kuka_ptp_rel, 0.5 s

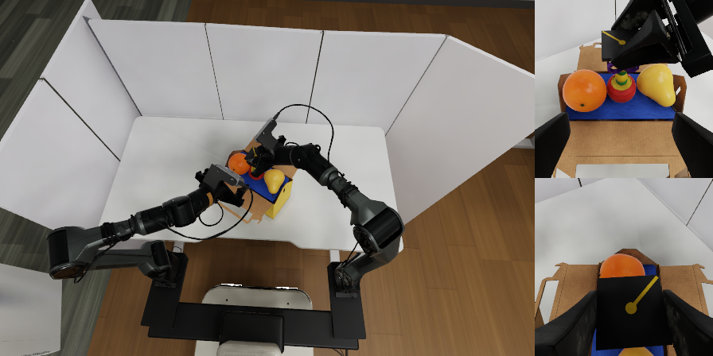R joints 37 91 -77 25 36 -36, 323 21 293, 37 64 -67, 86 -50 0, 54. L joints -61 60 -45 45 38 -56, 224 82 305, 69 -43 -58, -53 -85 0, 89. Camera -153 -38 1067, 46 2 -89, 5 -100 1

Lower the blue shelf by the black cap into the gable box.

R: PTP_REL {A1 -0.22, A2 2.47, A3 9.88, A4 11.89, A5 -10.54, A6 -13.58}
R: GRIP(42.6)
L: GRIP(89.4)
